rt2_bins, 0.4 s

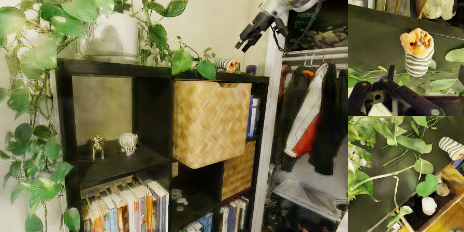R 581 -81 477, 60 15 -78, -22 97 2, 88. Camera 74 699 319, 77 -61 -18, -62 -79 3

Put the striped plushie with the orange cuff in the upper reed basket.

0 128 124 128 127 126 129 0
